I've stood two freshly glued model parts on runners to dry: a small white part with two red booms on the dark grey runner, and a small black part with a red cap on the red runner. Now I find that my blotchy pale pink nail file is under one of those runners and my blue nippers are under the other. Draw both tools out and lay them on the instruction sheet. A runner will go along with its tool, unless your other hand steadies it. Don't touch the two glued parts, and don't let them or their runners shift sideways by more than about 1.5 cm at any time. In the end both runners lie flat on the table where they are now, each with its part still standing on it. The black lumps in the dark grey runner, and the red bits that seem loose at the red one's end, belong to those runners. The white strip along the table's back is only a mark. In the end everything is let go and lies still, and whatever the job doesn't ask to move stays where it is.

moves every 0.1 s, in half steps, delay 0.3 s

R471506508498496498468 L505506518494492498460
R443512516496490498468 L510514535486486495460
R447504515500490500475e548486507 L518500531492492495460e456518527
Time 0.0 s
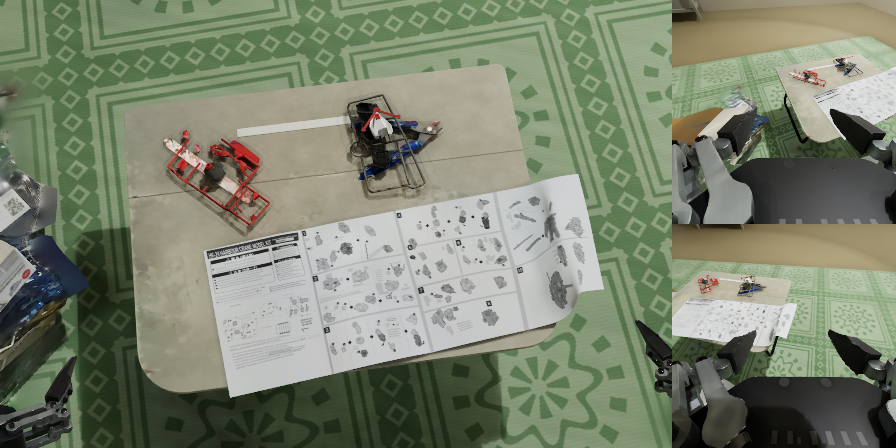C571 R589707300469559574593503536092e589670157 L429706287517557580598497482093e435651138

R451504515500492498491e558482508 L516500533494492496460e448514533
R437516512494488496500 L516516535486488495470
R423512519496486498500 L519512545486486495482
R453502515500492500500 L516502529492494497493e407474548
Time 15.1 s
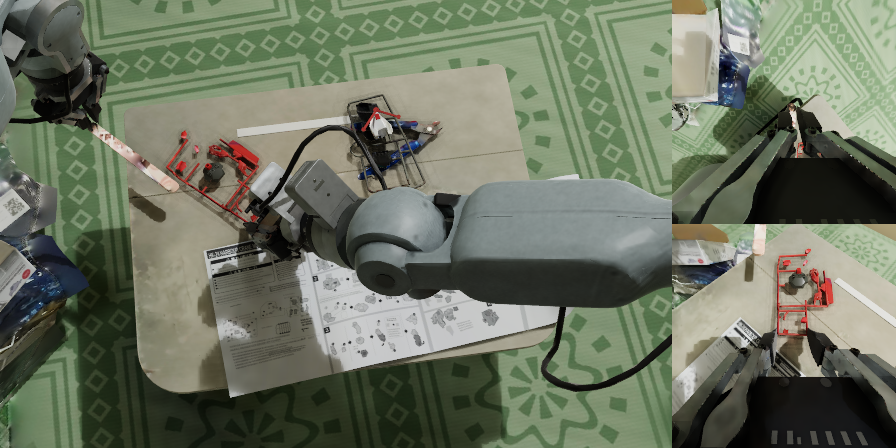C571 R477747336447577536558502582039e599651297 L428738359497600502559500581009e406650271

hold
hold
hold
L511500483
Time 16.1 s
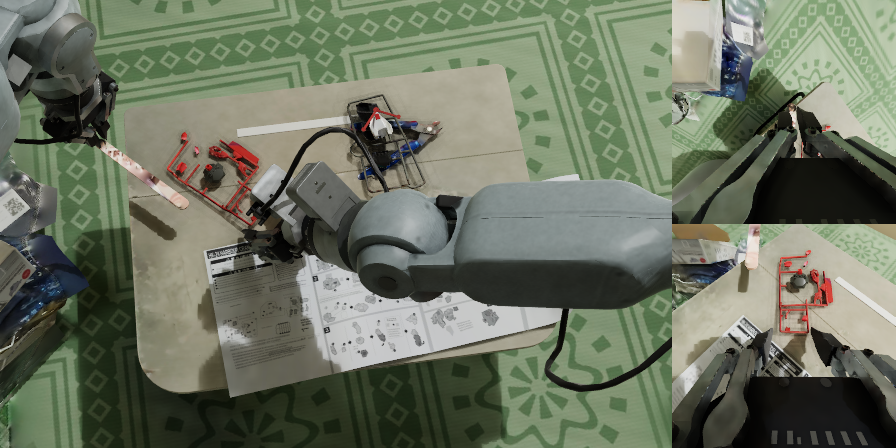C571 R479745334448578535558502582052e600649297 L432737351496600502558500581009e403650266

R538454504500492496500 L529504458
R544468505500486496500 L529504462
R560478506500476496500e542432495 L529504460
R577480517502476494500e547424491 L531504456e485492485
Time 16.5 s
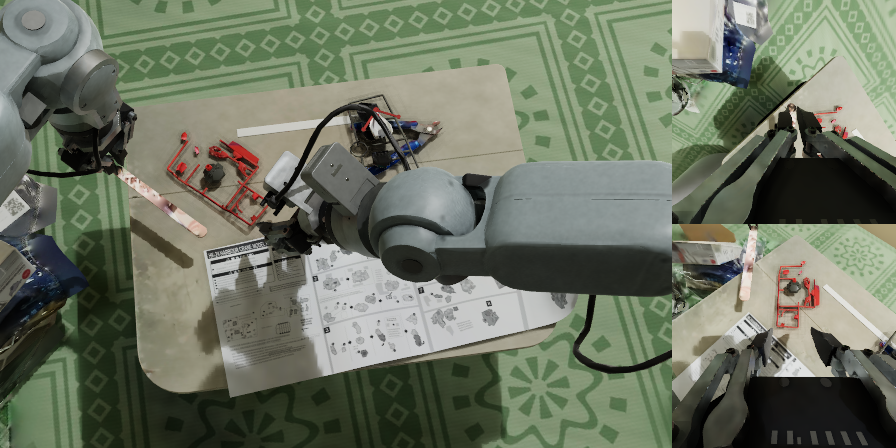C571 R484736334448579532554501584052e606641297 L438737343497600502558500581009e399651262

R577480517502476494500 L535506460e489492491
R575482515500476494500 L536504466500504498491
R577482517500478494500 L538504468
R547488517502488496500 L524506477
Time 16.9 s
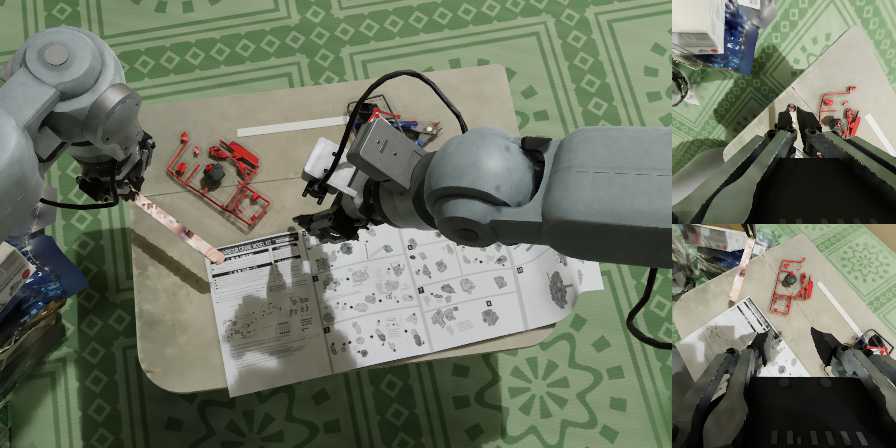C571 R495731334445581523538500592052e614630296 L444738335497600502558500581009e397651259

R547492519502488496500 L529510480498504500491
R559490514500476496500 L540510477500504500491
R572488529500478494500 L548512473500506500491
R563494544501478492500 L550512471498506500491e509500515
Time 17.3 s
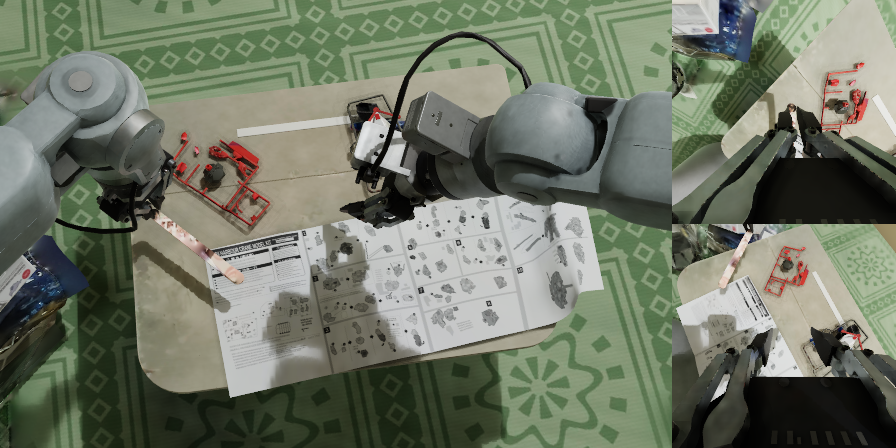C571 R507728336445582515524498597052e621622293 L450738330498600502560500580009e397651258

R557502554501472490500 L556514472498506500491e513500517
R543504551503480492500 L543508481
R541506553503480492500 L541510481500506500491
R545510553501472492500 L543514479
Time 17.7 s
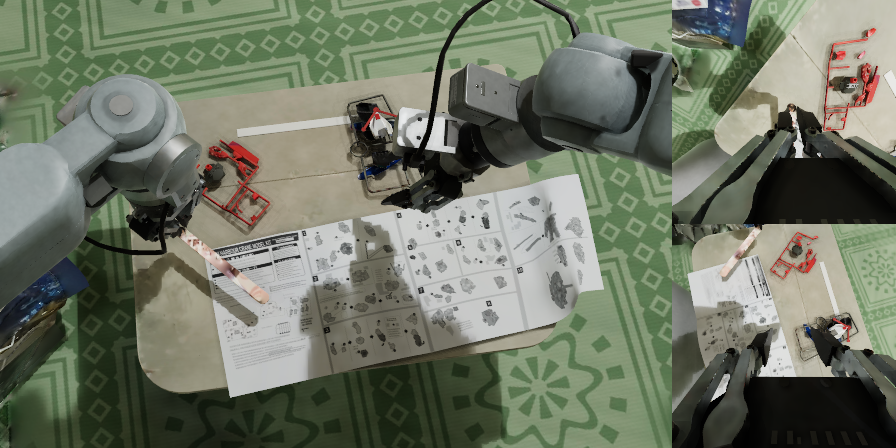C571 R518727340446584504505499600052e621616292 L459740325498600501562500579009e398652259

R539506555503480492500 L541514479
R538508557503480492500 L533516482
R535510548501476492500e460522523 L527520486e509498513
R537512552503480492500e463526520 L529520482e509496513
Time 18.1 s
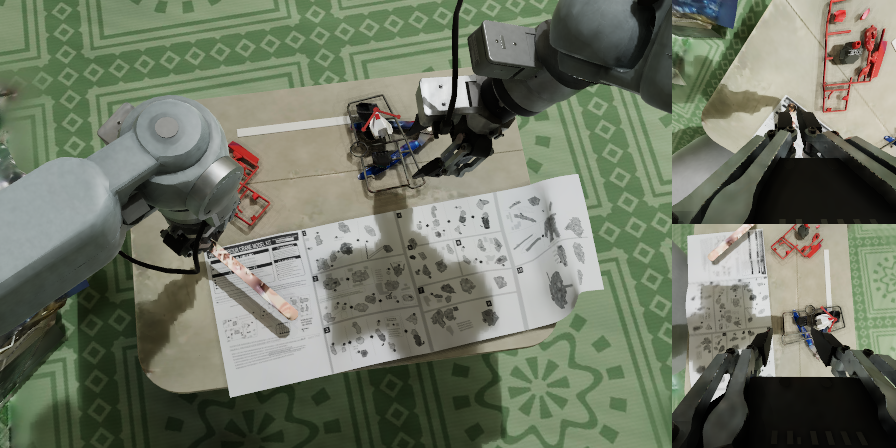C571 R526728349451587495487498599052e615615297 L468742322498600502564500577009e401654262

R516504531502490498500 L514510493
R504508526500492498500 L512508497
R501514522500488496500 L512508497
R500516524502490496500 L512510495
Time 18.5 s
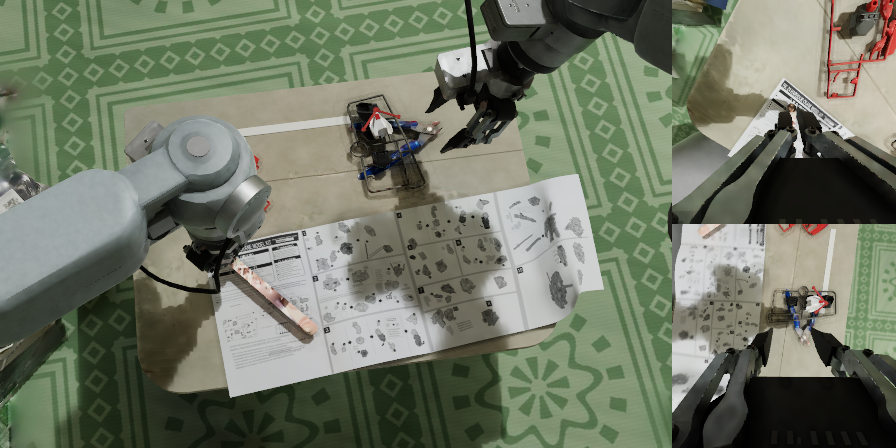C571 R533730357456589488471499596052e608617301 L473745319498600501564501577009e403655264

R503514520500492498500 L510512495e501494508
R505514514500494498500 L508510495e501490508
R505510514500496498500 L506506498
R503508510500494498500 L506504498
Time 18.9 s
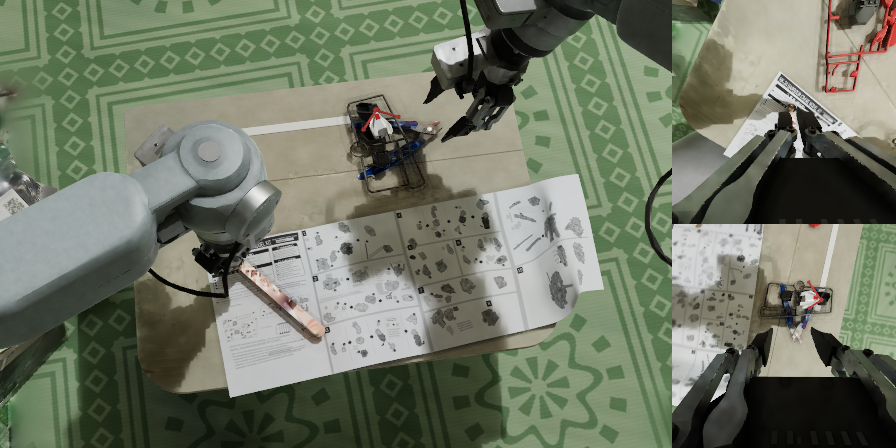C571 R533733361459590485464499593052e602620304 L475746318498600501564500577009e404655265

R503508512500494498500 L506506496
R503508510500494498500 L506506496
R503508510 L506506498
R502506504 L504506498
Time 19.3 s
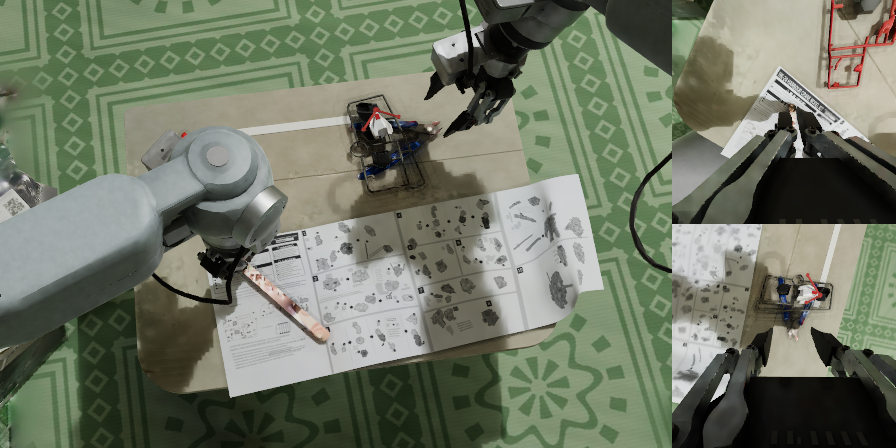C571 R533735363460590484460499592052e598622305 L476747317498600501564500577009e405654266

L502506498
L502504498
L502504498
hold
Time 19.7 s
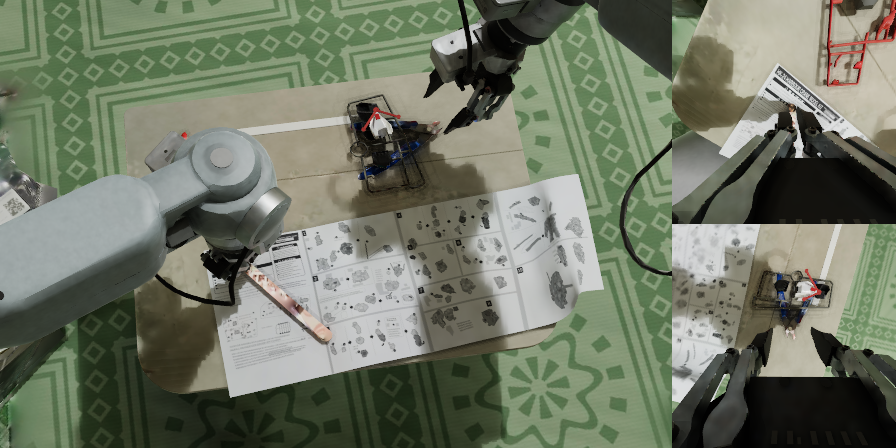C571 R534736365461591483458499591052e595624306 L477747317498600502564500577009e405654266

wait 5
L500500500500502500540
L500500500500502500540
L500500500500500500540
L500500502500500500540
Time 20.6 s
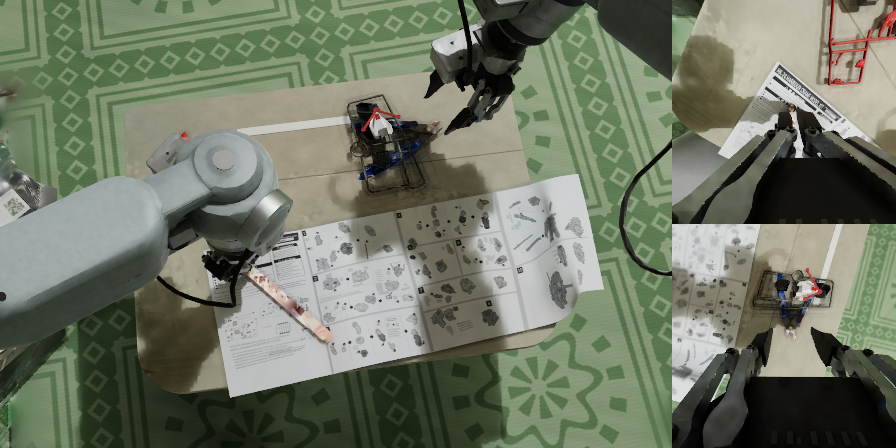C571 R534736365461591483458499591052e595624306 L477748317498600501564500577012e405655266

L500500502500500500540
L500500500500500500528
L500498500500500498514
L500498500500500498505
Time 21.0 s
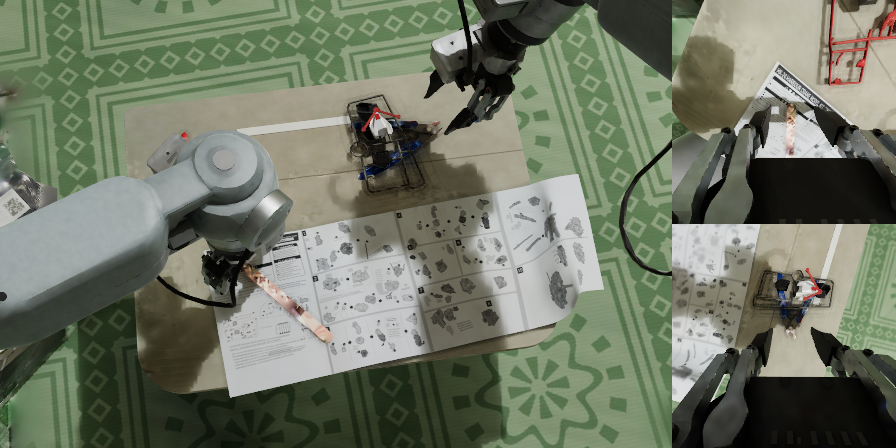C571 R534736365461591483458499591052e595624306 L477748317498600501564501576064e405655266

hold
hold
hold
hold
